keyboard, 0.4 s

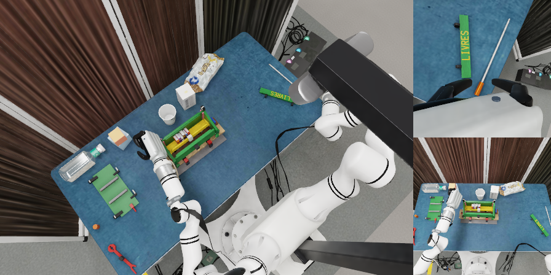R 457 1060 610, -40 86 33, 39 -17 91, 30, tips -9 74 129, -9 127 135, -15 88 81, -33 87 76, -52 92 73. L -251 994 308, -78 62 6, -5 -17 98, 21, tips -7 76 137, -5 121 143, 6 89 89, 23 90 84, 42 97 82. Camera 1201, 0 94 33, 100 0 0

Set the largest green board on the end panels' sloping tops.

R> d13 f19 s1 k4 e9 j2 z4 L> a34 f35 s28 k1 q9 l4 z7
